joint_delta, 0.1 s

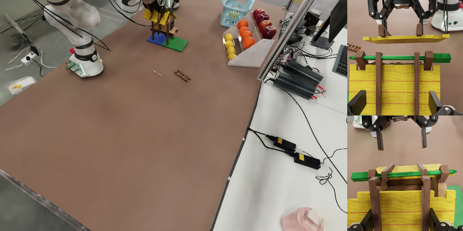R joints -61 28 120 -158 6 176 -43, 197 -53 233, -7 62 -78, 100 6 -4, 74. L joints -9 -35 -60 -162 -122 139 116, 189 83 226, 8 -80 -59, -100 -9 -1, 89. Camera 861 -1141 862, -23 53 -82, 88 47 6

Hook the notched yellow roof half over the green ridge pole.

R546467458532502507483488 L500500500500500500500501
